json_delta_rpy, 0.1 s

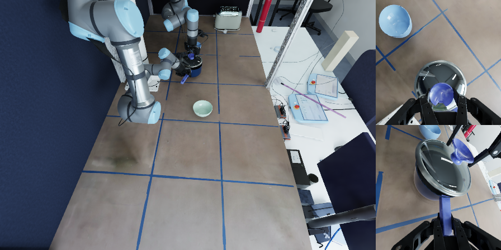R 356 -6 67, 52 28 -81, 85 -18 49, 28. L 375 129 155, 0 0 -100, 78 -63 -1, 63. Camera 427 -1131 987, -4 58 -82, 100 6 -1

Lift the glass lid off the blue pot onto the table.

{"right": {"grip": 0.00}, "left": {"position": {"x": -11.8, "y": 9.3, "z": 7.3}, "grip": 0.26}}
